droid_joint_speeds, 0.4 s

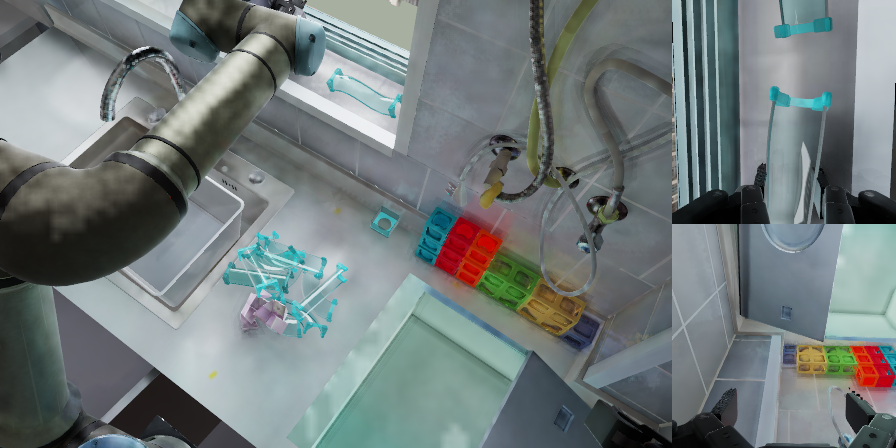R joints 44 -126 109 -96 -71 -42, 377 -285 628, 48 -3 -87, 1 100 -3, 88. L joints 101 -60 70 -123 -94 -79, 756 474 455, 38 0 -93, -93 0 -38, 38. Camera 166 -47 1156, 39 27 -88, 56 -83 0

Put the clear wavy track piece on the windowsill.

[0.00, 0.00, 0.00, 0.00, 0.00, 0.00, 0.00, 0.00, 0.00, -0.01, 0.03, 0.00, 0.00, 0.40]
